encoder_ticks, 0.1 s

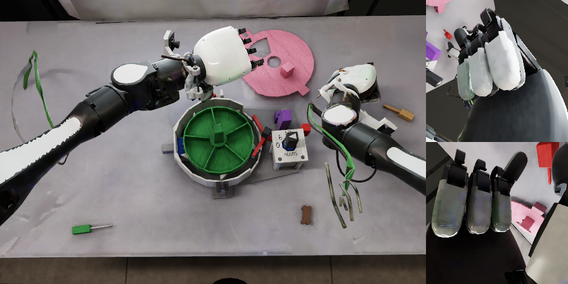R joints -30 -74 80 -75 -52 15, 509 -286 30, 0 -1 -100, -92 39 -1, 28, tips 32 97 73, 37 46 78, 25 72 2, 41 69 -11, 56 66 -23. L joints 17 -80 84 74 -22 11, 536 -9 153, -11 -35 -93, 43 -86 27, 79, tips 24 -127 76, 29 -24 86, 11 -76 7, 25 -76 -5, 41 -76 -18. Camera 149 -4 856, 33 4 -94, 1 -100 -3
1703,1206,2954,1200,1456,2221,28,32,97,73,37,46,78,25,72,2,41,69,-11,56,66,-23,2239,1134,3006,2893,1800,2172,79,24,-127,76,29,-24,86,11,-76,7,25,-76,-5,41,-76,-18

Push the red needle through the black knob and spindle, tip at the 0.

1689,1189,2975,1193,1465,2235,34,32,96,73,37,46,78,25,72,2,41,69,-11,56,66,-23,2239,1134,3006,2893,1800,2172,78,24,-126,76,29,-25,86,11,-76,7,25,-76,-5,41,-76,-18
